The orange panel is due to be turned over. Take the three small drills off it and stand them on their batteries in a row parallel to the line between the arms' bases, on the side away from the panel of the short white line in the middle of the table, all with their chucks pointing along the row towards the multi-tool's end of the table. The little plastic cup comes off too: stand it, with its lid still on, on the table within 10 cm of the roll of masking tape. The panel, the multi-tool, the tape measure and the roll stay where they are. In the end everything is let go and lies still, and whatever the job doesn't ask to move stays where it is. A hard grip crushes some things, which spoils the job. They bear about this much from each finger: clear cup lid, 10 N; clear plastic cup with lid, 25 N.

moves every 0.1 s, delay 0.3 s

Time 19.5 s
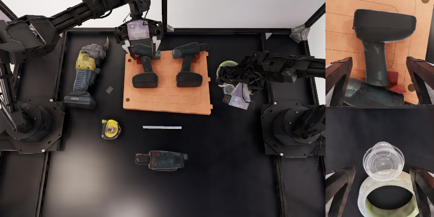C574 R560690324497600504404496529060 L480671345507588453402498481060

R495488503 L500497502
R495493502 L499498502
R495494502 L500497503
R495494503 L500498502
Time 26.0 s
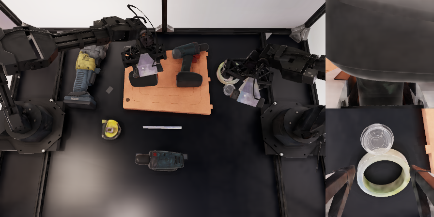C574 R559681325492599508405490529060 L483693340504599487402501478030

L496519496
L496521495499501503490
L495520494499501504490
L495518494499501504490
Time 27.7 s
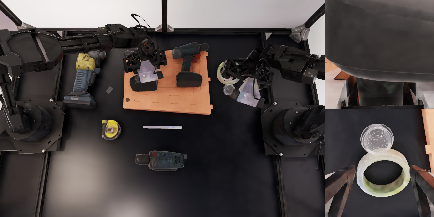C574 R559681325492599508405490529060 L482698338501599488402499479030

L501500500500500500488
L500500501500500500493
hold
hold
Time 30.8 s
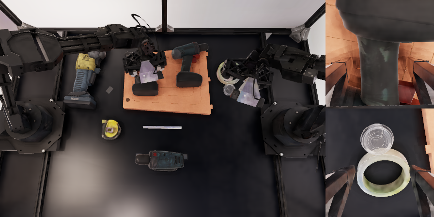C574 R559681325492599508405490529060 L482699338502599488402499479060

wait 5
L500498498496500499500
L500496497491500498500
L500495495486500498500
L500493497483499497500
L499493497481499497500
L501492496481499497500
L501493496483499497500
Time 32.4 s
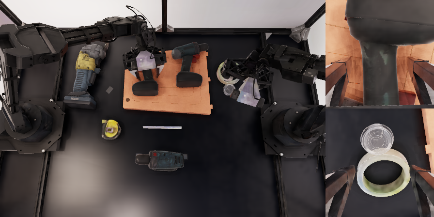C574 R559681325492599508405490529060 L483695333507589455402499481060

hold
L499500502499499500460
L500500502500499500460
L499500503500499500460
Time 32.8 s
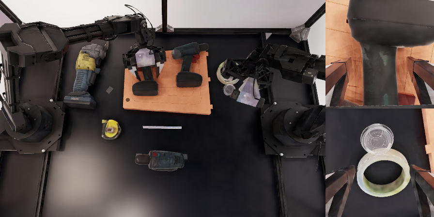C574 R559681325492599508405490529060 L483694332508587452402499481060

L499500502500499501462
L500499502500499500462
L499499501500499500462
L500490502
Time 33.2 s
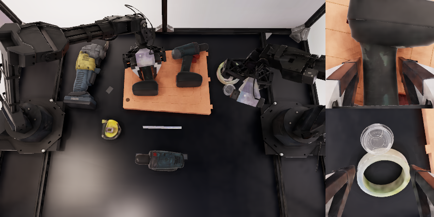C574 R559681325492599508405490529060 L483694332508587452402499481040

L500481501
L500461499
L502443499
L503442500502501498490
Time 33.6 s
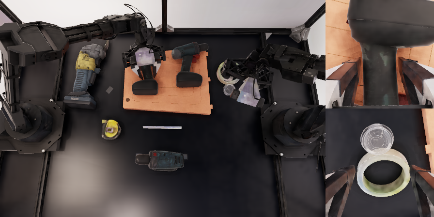C574 R559681325492599508405490529060 L483694333508587451402497480040

L502451500
L502469499
L503480498
L503487499502501497490
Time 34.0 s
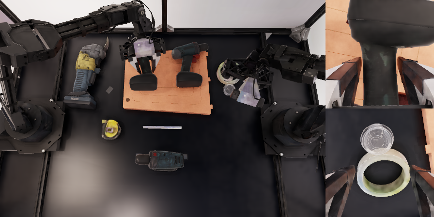C574 R559681325492599508405490529060 L483679333507587450402496480040

L502488499
L502488498
L502489498
L502491499
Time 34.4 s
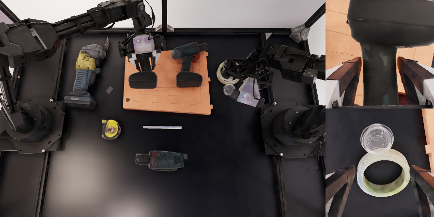C574 R559681325492599508405490529060 L483677333506587450402496480040

L501495498
L502498498
L501499498
L501500498
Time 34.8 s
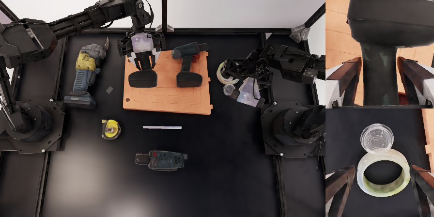C574 R559681325492599508405490529060 L483675334508587452402498480040

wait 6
L494500494500501505490
L489499488501502509490
L475498473506504518490
L463497460510507526490
L453497449516509531490
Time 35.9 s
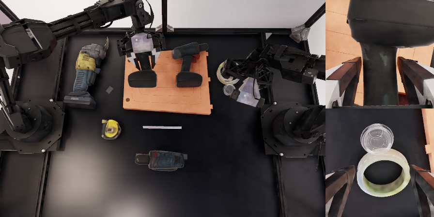C574 R559681325492599508405490529060 L482674332505588452402495481040

L448497445522510532490
L446497445529510526490
L445498448534510520490
L448498448538511511490
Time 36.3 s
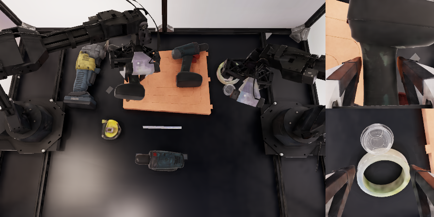C574 R559681325492599508405490529060 L468672316472591470407467485040

L451499448541512505490
L458500448544514500490
L463501447545515498490
L478501448545516494490
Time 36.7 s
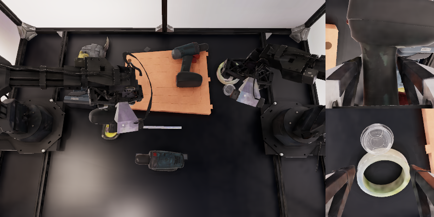C574 R559681325492599508405490529060 L450669296457589515411461477040

L490500449545516491490
L513505452541517484490
L532506453536518477490
L537520462527516478490
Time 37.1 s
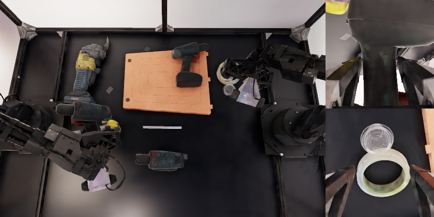C574 R559681325492599508405490529060 L441668275472572564404482478040

L532532471521514481490
L521542486513508489490
L512545495508505495490
L506541500505502498490
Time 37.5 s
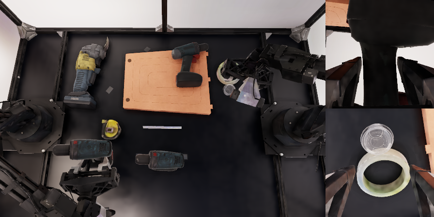C574 R559681325492599508405490529060 L450672260502550586401513495040

L504537503505501499490
L503524505505501500490
L502513504504501500490
L502506505504501500490
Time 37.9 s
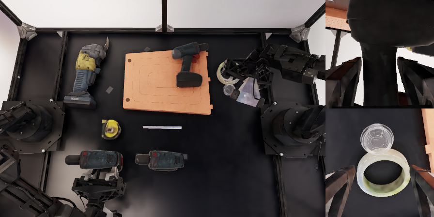C574 R559681325492599508405490529060 L452685258507547588402518498040

L502505505504501500490
R492498505497500499500 L502505505504501500490
R483496509494501498500 L501505505504501500490
R464490520486501498500 L501503505504500500490
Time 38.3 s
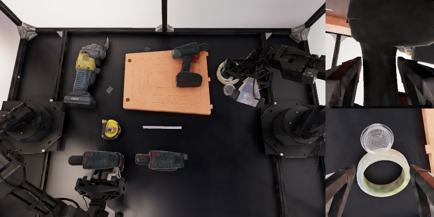C574 R559681325492599508405490529060 L453687257507547588402518499040

R449486530481500498500 L500502504
R440483537476499500500 L500501502502500500522
R437482537475497501500 L499501501501500500522
R438481537475495503500 L499496493500500500519
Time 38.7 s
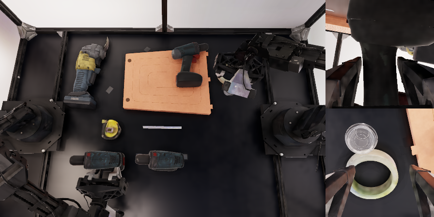C574 R548678331495600494404497529060 L453689258508545589402518500040

R438480535475493505500 L497493484
R453483527481493506500 L497486468
R468485518487494505500 L496481455
R483489510493497504500 L496482458
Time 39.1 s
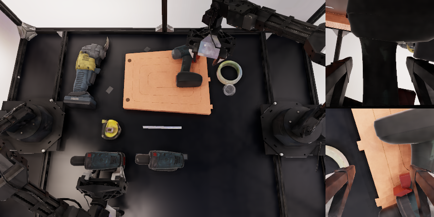C574 R526674344495593464403504524060 L453687257508543590402519499060

R493490504497498503500 L497486465
R497491502 L499492479
R499492501 L500496489
R500492501 L501499495
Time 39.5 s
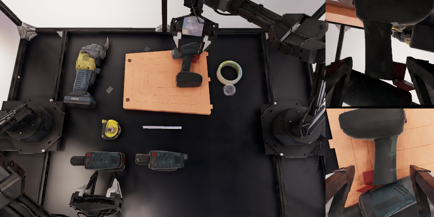C574 R518673349494588453402504519060 L451681245509543590402519500060

R500493501 L502500496
R500492501 L501500496
R500494501 L501500496
R500494501 L501500497
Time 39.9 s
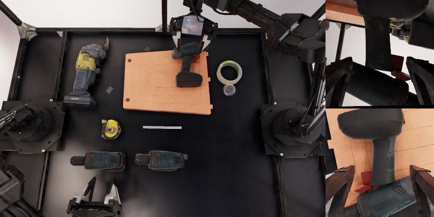C574 R518672349494588452402503518060 L451680243508542590402519500060

R499495500 L501500498
R500496500
R500496500
hold
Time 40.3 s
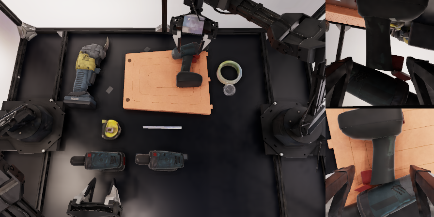C574 R518672349493588452402502518060 L451680242508544590402519500060

hold
hold
hold
R502509500
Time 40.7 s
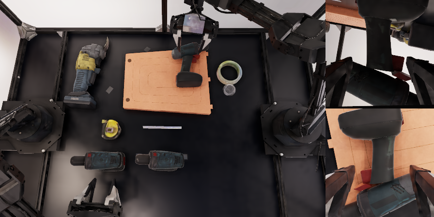C574 R518671349493588453402502518060 L451680242508544589402519500060

R505518498
R504531496
R504541496
R503539496
R502542491
R502547485498500497500
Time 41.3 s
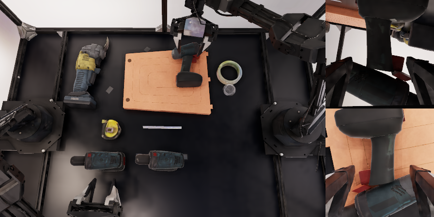C574 R518677349491588454402499518060 L451680242508544589402519500060

R502537486498499497500
R500531483498499497500
R500530481498499497500
R500526483497498497500
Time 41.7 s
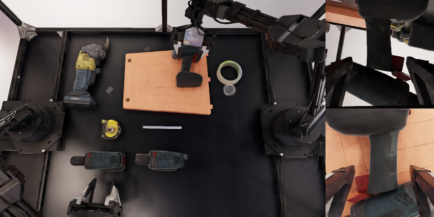C574 R518687348490589455402499520060 L451680242508544589402519500060

R501519487497498497500
R502514490497499497500
R503513491497499497500
R501513492497499497500
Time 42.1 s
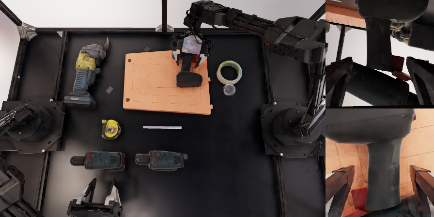C574 R517691346490589455402499519060 L451680242508544589402519500060

R498513493498499497500
R498509494498499498460
R498506495499499499460
R499505497499499499460
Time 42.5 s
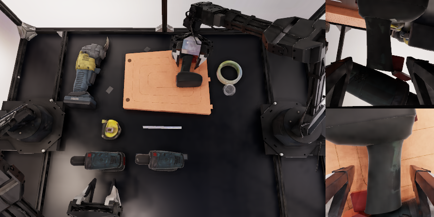C574 R517693345491588454402500519060 L451680242508544589402519500060

R499505497499499499463
R499505497499500499463
R498504497499500499463
R499494498
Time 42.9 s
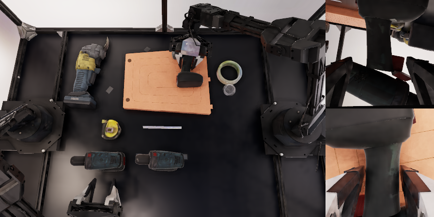C574 R517694345492588453402501519038 L451680242508544589402519500060

R499485497
R499465498
R498446500
R498442502502500502490
R498449502503499502490
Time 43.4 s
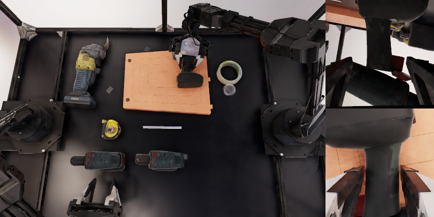C574 R518692343494587451402504518038 L451680242508544589402519500060

R499467502503500502490
R499480501
R499486502502500502490
R499487502502500502490
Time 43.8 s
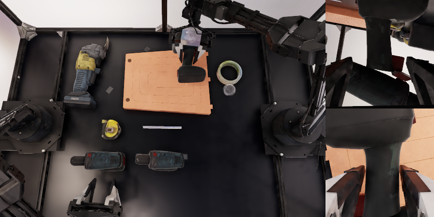C574 R517678344495587451402504518038 L451680242508544589402519500060

R499487501502500502490
R499488502502501502490
R499490501
R499494501
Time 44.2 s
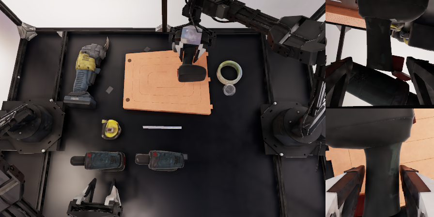C574 R517677344494587451402504518038 L451680242508544589402519500060

R500497501
hold
hold
hold
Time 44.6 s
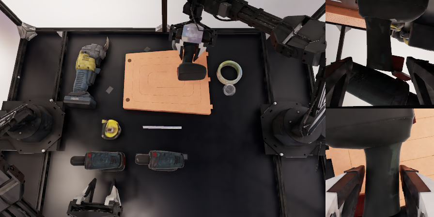C574 R517675344493588453402502518038 L451680242508544589402519500060

R502500494498504498490
R504499489497509495490
R510500473493519487490
R515502461489527481490
R517502450487531476490
R517500446486533475490
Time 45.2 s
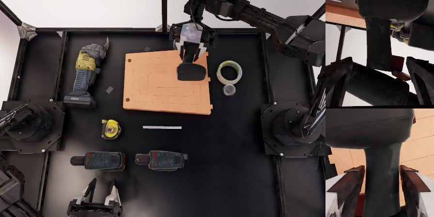C574 R518674341493587451405509531038 L451680242508544589402518500060

R518501445486533472490
R519502446486533471490
R519502447487531469490
R519502448487531468490
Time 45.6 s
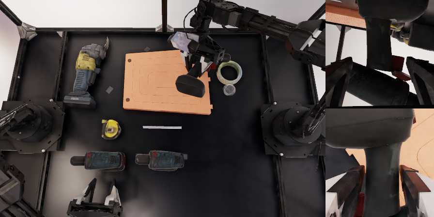C574 R524673325495580441434542563038 L451680242508544589402518500060

R519502448488530467490
R519503448488528466490
R519503449489528464490
R520503449489527463490
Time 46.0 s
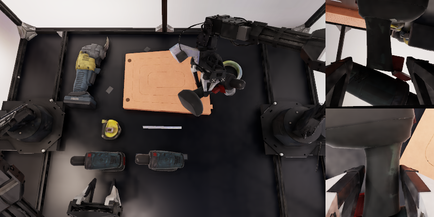C574 R531671307498572431486568572038 L451680242508544589402518500060

R519503450490526463490
R519504451490525462490
R519504451491524461490
R520504451491524460490
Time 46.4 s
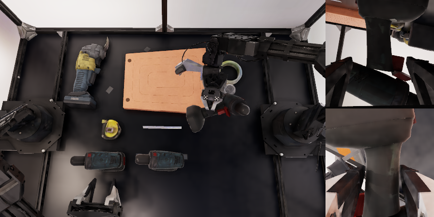C574 R538670290501564423543569558038 L451680242508544589402518500060

R520504451493523459490
R519503452493522458490
R520504453494521458490
R520505454494520457490
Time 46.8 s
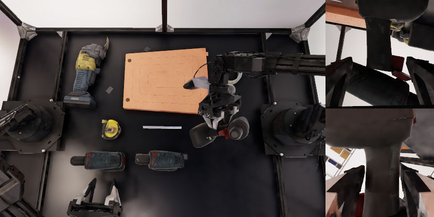C574 R543668273503555417586542531038 L451680242508544589402518500060

R518519460495517463490
R516532467496513468490
R511545480497508479490
R509552490498504487490
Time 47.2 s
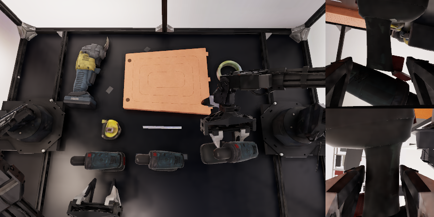C574 R548667257505547412600498505038 L451680242508544589402518500060

R508549496499501492490
R509543497499500494490
R509529497499500494490
R510518496499500494490
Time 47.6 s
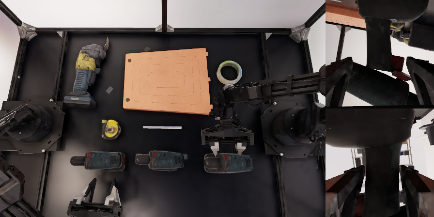C574 R548680253505545411599484498038 L451680242508544589402518500060

R510511497498499495490
R511510497498499495490
R511509497498499495490
R511509497499499495490
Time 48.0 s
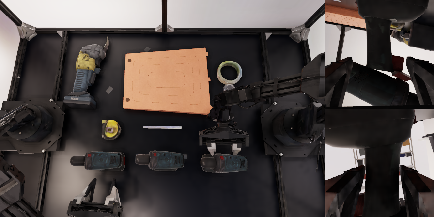C574 R548685253505546411599483497038 L451680242508544589402518500060

R509508498499499496490
R508507499500499497490
R507506500501499498523
R506505500501499498523
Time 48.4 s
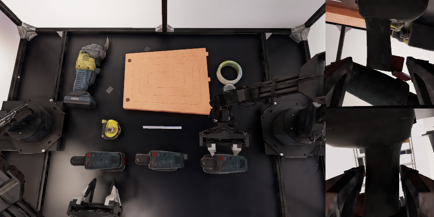C574 R549686252505543410598481497038 L451680242508544589402518500060

R506505500501499498520
hold
hold
hold
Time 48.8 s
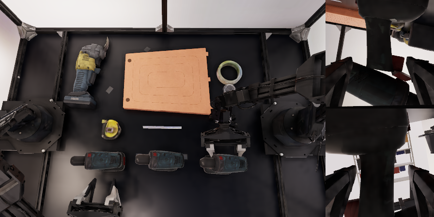C574 R551687252507544410598479498059 L451680242508544589402518500060

hold
R498495508
R497491517
R494484532
R490477544
R491478542
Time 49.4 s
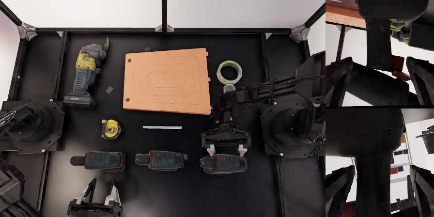C574 R552687253510543410597477500060 L451680242508544589402518500060

R492481535
R493488521
R495492511
R495495506
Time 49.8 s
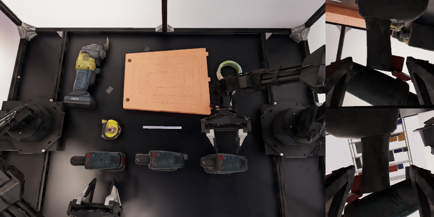C574 R551681266509543410597477499060 L451680242508544589402518500060

R494496505
R494496505
R494496505
R496497504
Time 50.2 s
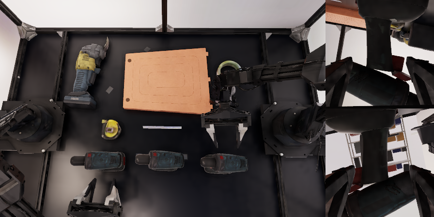C574 R551680267510543410597477500060 L451680242508544589402518500060

R498498502
R499499501
hold
hold
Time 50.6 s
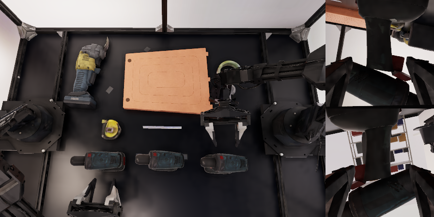C574 R549679268508544410598478498060 L451680242508544589402518500060

hold
hold
hold
hold
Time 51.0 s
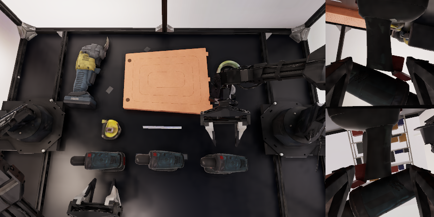C574 R549679268508544410598479498060 L451680242508544589402518500060

hold
hold
hold
hold
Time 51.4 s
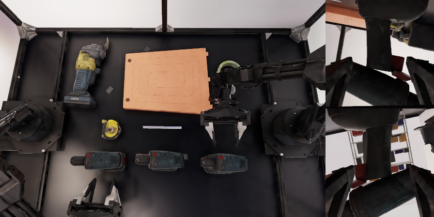C574 R549679268508544410598479498060 L451680242508544589402518500060

hold
hold
hold
hold
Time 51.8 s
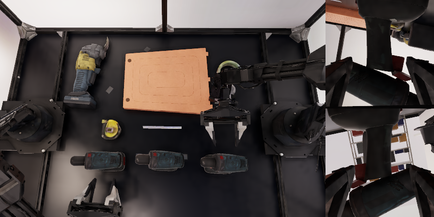C574 R549679268508544410598479498060 L451680242508544589402518500060

done
